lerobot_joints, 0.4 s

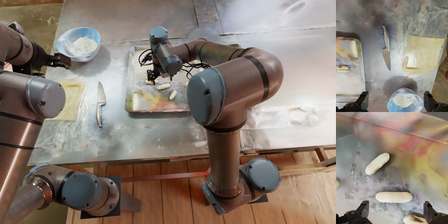R joints 108 -63 98 -124 -90 8, 539 9 57, 0 -1 -100, -20 98 -1, 87. L joints 72 -126 113 -102 -81 -14, 373 371 405, 46 2 -89, 1 100 3, 87. Camera -108 19 927, 47 -3 -88, -8 -100 -1
{"right_j1.pos": 108.2, "right_j2.pos": -63.4, "right_j3.pos": 97.9, "right_j4.pos": -123.6, "right_j5.pos": -89.8, "right_j6.pos": 7.5, "right_grip.pos": 99, "left_j1.pos": 71.7, "left_j2.pos": -125.8, "left_j3.pos": 112.7, "left_j4.pos": -101.8, "left_j5.pos": -80.7, "left_j6.pos": -14.4, "left_grip.pos": 100}

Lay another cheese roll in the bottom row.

{"right_j1.pos": 107.8, "right_j2.pos": -64.1, "right_j3.pos": 99.2, "right_j4.pos": -124.9, "right_j5.pos": -89.6, "right_j6.pos": 5.5, "right_grip.pos": 100, "left_j1.pos": 71.7, "left_j2.pos": -125.8, "left_j3.pos": 112.7, "left_j4.pos": -101.8, "left_j5.pos": -80.7, "left_j6.pos": -14.4, "left_grip.pos": 100}
